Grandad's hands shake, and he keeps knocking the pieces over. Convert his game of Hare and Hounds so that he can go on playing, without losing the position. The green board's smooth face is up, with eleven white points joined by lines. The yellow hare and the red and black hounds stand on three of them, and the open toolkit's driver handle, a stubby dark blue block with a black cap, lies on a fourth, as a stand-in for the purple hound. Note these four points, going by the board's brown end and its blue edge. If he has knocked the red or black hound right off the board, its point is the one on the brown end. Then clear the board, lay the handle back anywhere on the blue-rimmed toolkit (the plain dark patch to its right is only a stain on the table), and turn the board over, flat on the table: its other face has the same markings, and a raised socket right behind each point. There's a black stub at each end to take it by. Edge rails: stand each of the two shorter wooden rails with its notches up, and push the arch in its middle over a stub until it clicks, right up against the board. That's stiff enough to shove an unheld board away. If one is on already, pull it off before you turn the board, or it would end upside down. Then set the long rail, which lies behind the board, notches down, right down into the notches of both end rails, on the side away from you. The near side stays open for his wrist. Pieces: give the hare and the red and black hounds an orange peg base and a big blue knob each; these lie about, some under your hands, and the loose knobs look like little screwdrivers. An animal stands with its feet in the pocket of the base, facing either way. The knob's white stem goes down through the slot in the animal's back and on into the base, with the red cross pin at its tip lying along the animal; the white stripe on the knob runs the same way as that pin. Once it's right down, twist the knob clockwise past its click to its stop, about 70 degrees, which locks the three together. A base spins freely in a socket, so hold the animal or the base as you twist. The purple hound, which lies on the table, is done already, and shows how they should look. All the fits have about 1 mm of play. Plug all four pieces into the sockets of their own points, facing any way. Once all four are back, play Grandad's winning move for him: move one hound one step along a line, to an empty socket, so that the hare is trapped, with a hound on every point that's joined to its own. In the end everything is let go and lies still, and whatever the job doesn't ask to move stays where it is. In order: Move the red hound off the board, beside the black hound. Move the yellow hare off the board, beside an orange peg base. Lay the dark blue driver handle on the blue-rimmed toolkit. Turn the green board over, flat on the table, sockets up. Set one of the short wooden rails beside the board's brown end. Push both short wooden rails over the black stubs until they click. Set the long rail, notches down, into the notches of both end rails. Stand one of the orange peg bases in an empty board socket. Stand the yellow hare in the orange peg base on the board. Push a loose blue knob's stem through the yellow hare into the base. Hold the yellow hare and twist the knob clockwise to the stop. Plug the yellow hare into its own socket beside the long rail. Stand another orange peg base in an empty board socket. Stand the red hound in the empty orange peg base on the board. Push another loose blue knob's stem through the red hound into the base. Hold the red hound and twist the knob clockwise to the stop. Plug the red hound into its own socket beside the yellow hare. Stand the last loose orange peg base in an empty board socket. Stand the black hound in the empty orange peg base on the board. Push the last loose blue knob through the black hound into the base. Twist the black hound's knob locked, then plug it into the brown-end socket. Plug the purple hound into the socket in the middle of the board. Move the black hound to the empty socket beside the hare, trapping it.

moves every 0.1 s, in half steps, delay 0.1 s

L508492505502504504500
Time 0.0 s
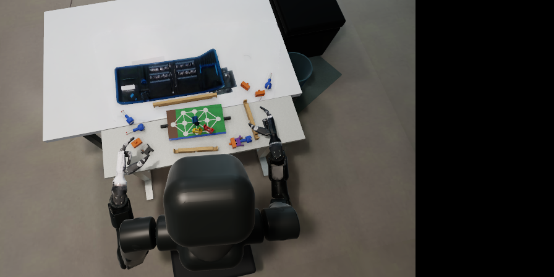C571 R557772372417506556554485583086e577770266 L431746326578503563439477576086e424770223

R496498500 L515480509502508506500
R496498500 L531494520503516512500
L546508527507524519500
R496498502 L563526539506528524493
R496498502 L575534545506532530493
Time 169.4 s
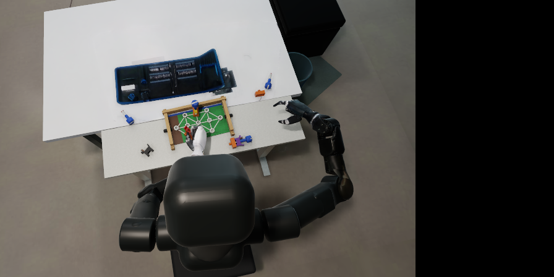C571 R578752367425566492471478593063e619732285 L479771355440548564569491572014e440770278

hold
L498502496
L497504492502498502490
L499512492
L500522496
L502518498
L502508498e494498504
Le494496506
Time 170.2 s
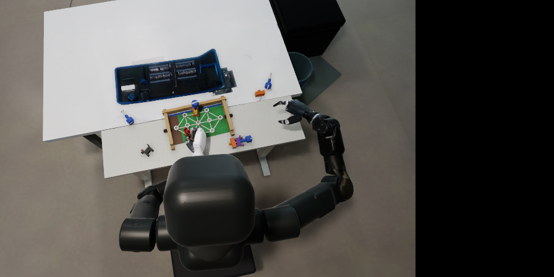C571 R578752367425566492471478593063e619732285 L479773354439548563568490573014e440770277

hold
hold
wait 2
L498500504
L496500506
L498504502
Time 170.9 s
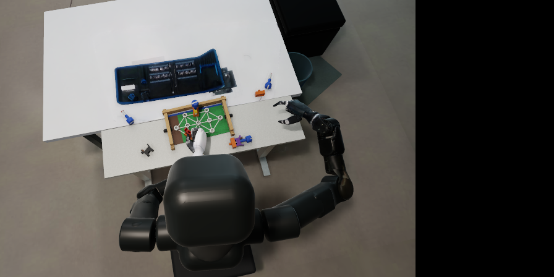C571 R578752367425566492471478593063e619732285 L479773354439548564568491572014e439770278

L500508498
L500508498
L502506500
L502506502
L502504502
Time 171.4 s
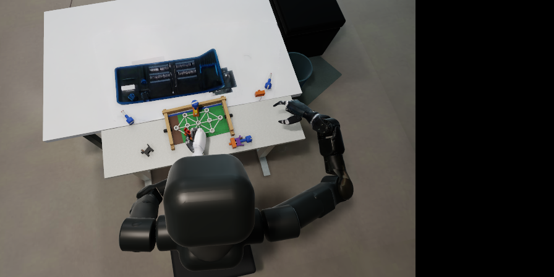C571 R578752367425566492471478593063e619732285 L479775354439548563568491573014e439770278

L502506500
L502510498
L502508498
hold
hold
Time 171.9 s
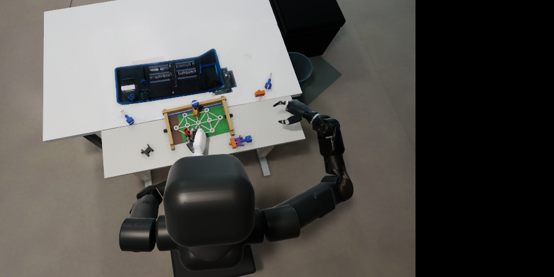C571 R578752367425566492471478593064e619732285 L479776354439547563568490573014e438770277

hold
L502500500500514500490
L502498498500526500490
L496500498500530500490
L496500500500528502490
L494500500500528502490e435472514
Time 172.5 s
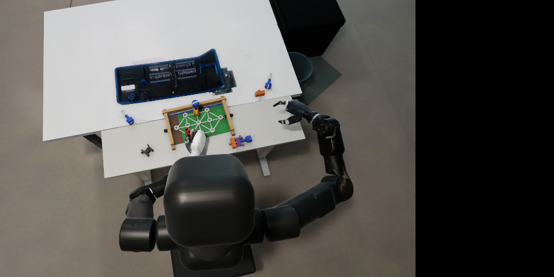C571 R578752367425566492471478593064e619732285 L480776354450547573579490560014e430768277

L494498500500528502490e435468516
L496500500500530502490
L494498502500528502490
L494500502500528502490
L494502500500528502490
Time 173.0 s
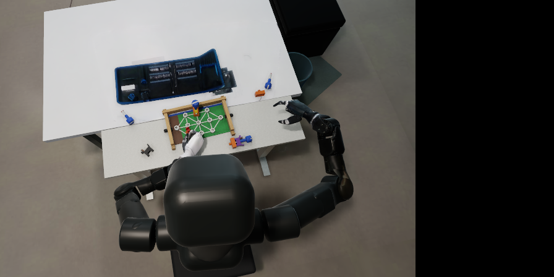C571 R578752367425566492471478593064e619732285 L480776354471547583592489539014e416762279

L494500500500528502490
L494502502500526502490
L494502502500526502490
L494500502500528502490
L494500502500528504490
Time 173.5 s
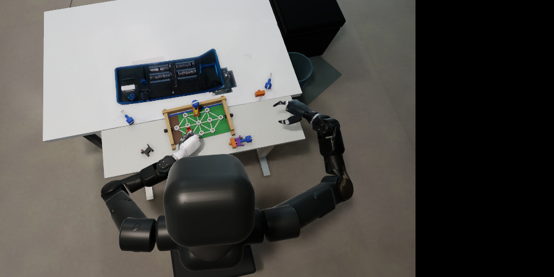C571 R578752367425566492471478593064e619732285 L480776354492547588598489515014e406755281

L494502502500528504490
L494500504500526502490
L494500504500526502490
L494500504500528502490
L496500504500528502490
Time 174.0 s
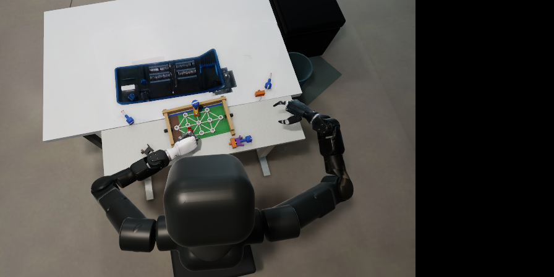C571 R578752367425566492471478593064e619732285 L480776354517547587598489486014e400747284

L496500506502526502490
L496500506502526502490
L496500506500526502490
L496500506500526502490
L498500506500526502490
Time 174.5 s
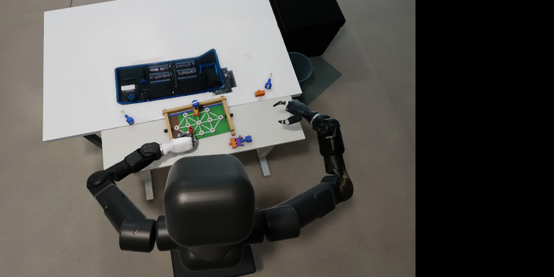C571 R578752367425566492471478593064e619732285 L480776353536546581593490464014e398742288

L498500506500526502490
L498498506500528502490
L497500508500526502490
L499500508502514502531
L499500508502502502531
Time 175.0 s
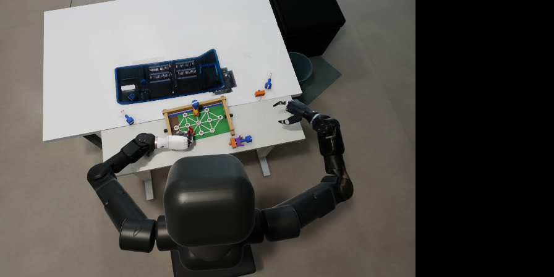C571 R578752367425566492471478593064e619732285 L479776353554547570582491443016e399738294

L500500504500500500519
L502498502500500500506
hold
L504498500
hold
L498490500
L492482497
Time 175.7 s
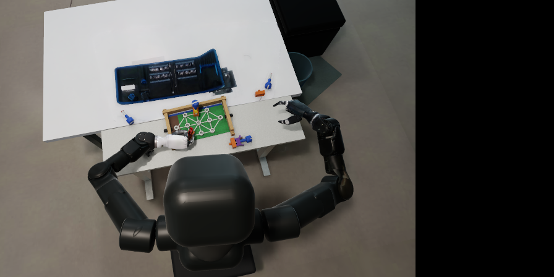C571 R578752367425566492471478593064e619732285 L479777354554547570582491443034e400737295

L489468491
L483460485
L487470491
L490486499
L494496504
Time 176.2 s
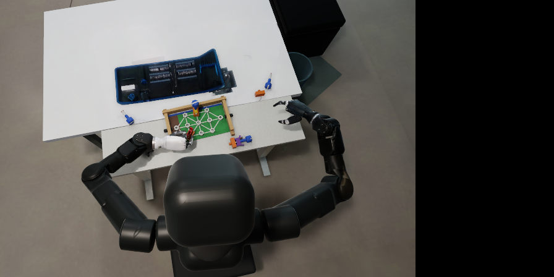C571 R578752367425566492471478593064e619732285 L478771350555547569581491442034e396734293

L498498504
L498498504
L498498504
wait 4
L492486493500498500500
L485472487498496500500
L457468491492482501500
L432474499488470503500
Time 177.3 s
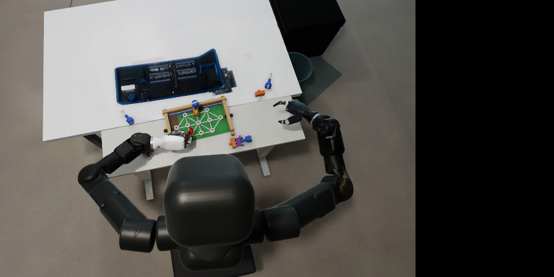C571 R578752367425566492471478593064e619732285 L475767350552548571583490446035e393731291

L409484508482460503507
L399496513478454504507
L396504519477452506511
L398506521478450504510
L398510523478450504512
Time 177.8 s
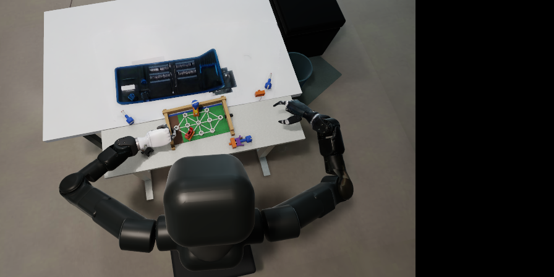C571 R578752367425566492471478593064e619732285 L451764356518564575598485489044e383723281

L398514525478452504509
L400514527478452504508
L402514531478450504506
L401516533478450504505
L403518533478452504500e499478516
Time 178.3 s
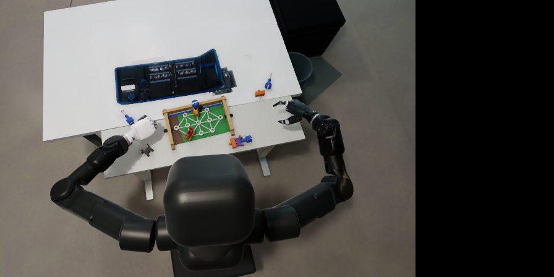C571 R578752367425566492471478593064e619732285 L428768362489578562595490531052e379720277

L407522536480452505500e504480524
L407526540481454507500
L434536533488468503500
L462550523492484501500
L487538509494494500500
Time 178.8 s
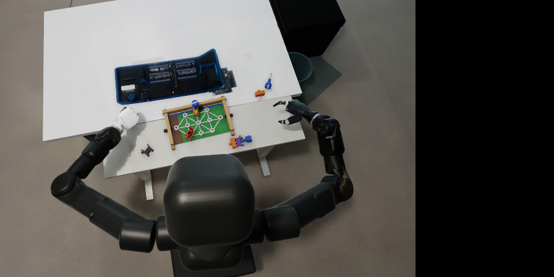C571 R578752367425566492471478593064e619732285 L406774370466585541577500564052e381718281

L500520502
L506506500
L506504498
L504504498
L504504498
L504504498
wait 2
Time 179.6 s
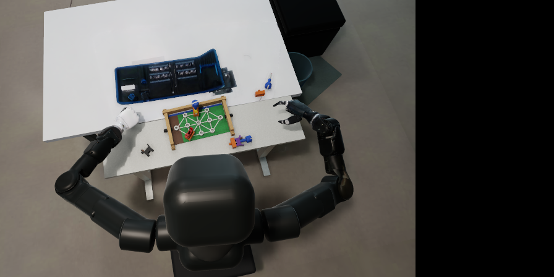C571 R578752367425566492471478593064e619732285 L405778371466586538576501565052e382720283

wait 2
L496518504
L491536509
L492538505
L496528504
L500512504502500502486
L498504504502498502486
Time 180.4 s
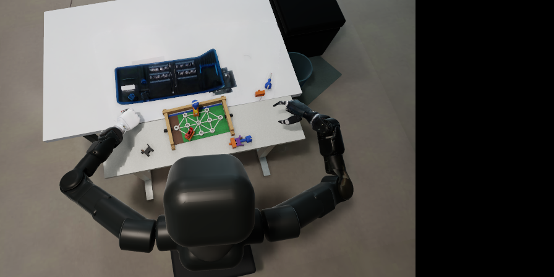C571 R578752367425566492471478593064e619732285 L404784372466586538576501565052e384723285

L500500502500498502460e499488508
L500500502500500500460e499486510
L500498502500500502475
L498496502500500502475
L496498502500500500475
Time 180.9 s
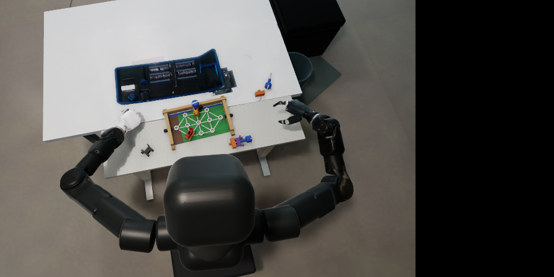C571 R578752367425566492471478593064e619732285 L405785373466586538576501565030e384722286

L496498502
L496498502
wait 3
L504482500
L508466499498500496490
L524448496493498489490
L532438494489496485490
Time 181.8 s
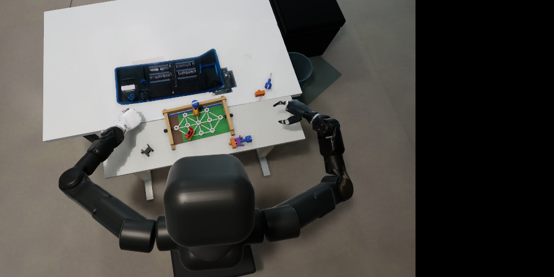C571 R578752367425566492471478593064e619732285 L407782372468588535576501565030e384720286

L561426492484496475490
L579422487478492468490
L591422488476492464490e504456526
L595428489477494462490e510460531
L589434488474494466490
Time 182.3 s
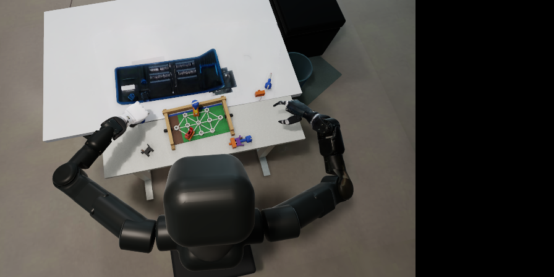C571 R578752367425566492471478593064e619732285 L425767367493599513570495571030e384712289

L591438486474492466490
L597442487474492464490
L599446485473494462490
L597450483473494462490
L597452483473492462490
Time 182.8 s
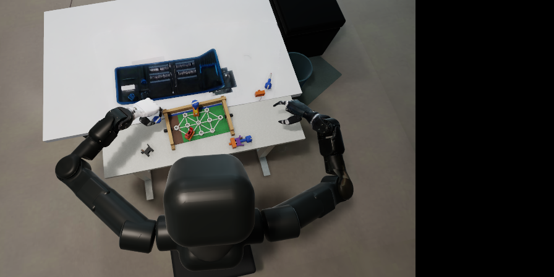C571 R578752367425566492471478593064e619732285 L447753362526596487561494579030e387709296

L598458481473492462490
L598464479473494462490
L596472479473494462490
L594478478473492462490
L569506483478494472490
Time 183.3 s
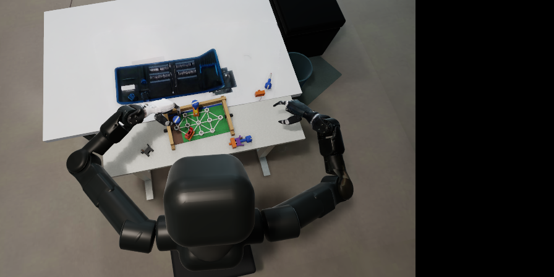C571 R578752367425566492471478593064e619732285 L472743356560572466551497586030e394714302

L547528489485498481490
L522526496493498489490
L508512499
hold
hold
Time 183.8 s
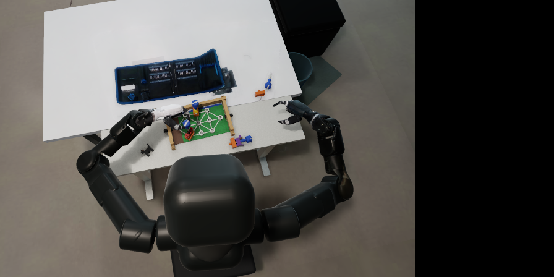C571 R578752367425566492471478593064e619732285 L478747354566565462550499586030e397720303

hold
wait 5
L502504494500502502490
L505508488500504506490
L503514492
L500520498498500502490
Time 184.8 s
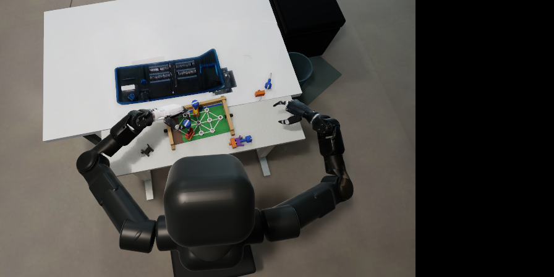C571 R578752367425566492471478593064e619732285 L479747354566566463551498586030e397721303

L500522500
L500524498
L500518496
L500510498
L500506498
